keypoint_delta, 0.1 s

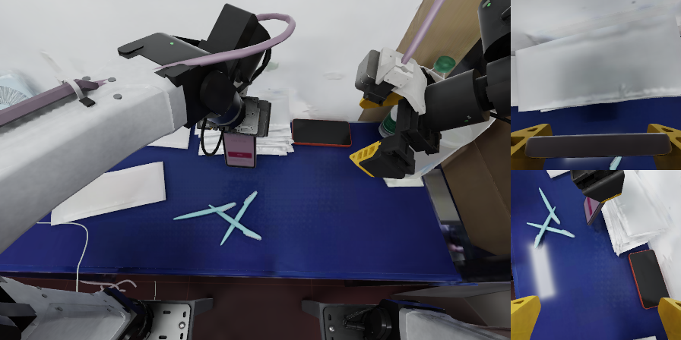R 161 290 216, -57 78 25, 30 -9 95, 93. L -38 375 303, 9 86 50, 99 -2 -15, 74. Camera 544, -1 89 45, 100 1 0

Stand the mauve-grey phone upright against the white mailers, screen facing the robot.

R503511502509505487513511496 L503496510449498519529494501
